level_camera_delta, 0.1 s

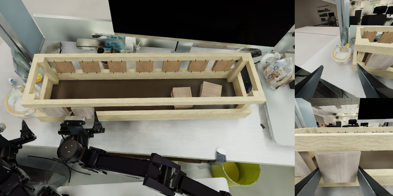R -224 754 320, -4 9 99, 100 0 4, 77. L -460 706 243, -30 25 92, 95 1 31, 86. Camera 892, 3 89 46, 100 -3 0

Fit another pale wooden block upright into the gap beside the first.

R499500507507499500459 L500500500500500500501
